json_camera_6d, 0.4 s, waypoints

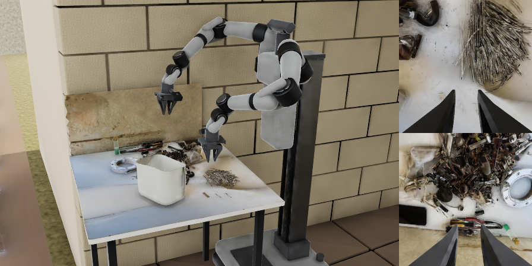R -151 -95 1979, -6 96 28, -85 10 -52, 26. L 49 109 1802, -1 91 42, 95 -12 29, 26. Camera 832, 0 -94 -34
{"right": {"position": [-0.151, -0.095, 1.979], "rotation": [0.523, 0.266, -0.810, -0.850, 0.096, -0.517], "gripper": 0.026}, "left": {"position": [0.049, 0.109, 1.802], "rotation": [-0.310, -0.399, 0.863, 0.951, -0.117, 0.287], "gripper": 0.026}}

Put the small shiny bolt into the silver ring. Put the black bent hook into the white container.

{"right": {"position": [-0.230, 0.020, 2.065], "rotation": [0.660, 0.260, -0.705, -0.751, 0.223, -0.621], "gripper": 0.026}, "left": {"position": [0.006, 0.121, 1.842], "rotation": [-0.291, -0.448, 0.845, 0.956, -0.103, 0.275], "gripper": 0.026}}
